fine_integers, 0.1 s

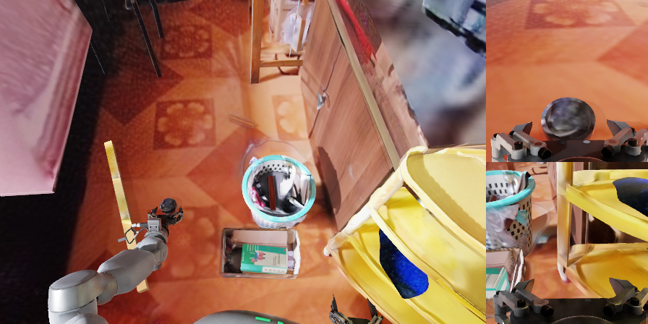R 307 -210 242, 82 13 -56, 15 -99 -1, 97. L 521 486 12, 76 21 -62, 27 -96 0, 96. Camera 108 66 1246, 49 12 -86, 24 -97 0
30667,-20966,24158,-27004,-1981,-14356,9660,52065,48628,1202,-26978,-3792,-13107,9611

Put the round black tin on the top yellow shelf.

30667,-20966,24158,-27004,-1981,-14356,9660,52204,48695,1281,-26898,-3730,-13125,5502
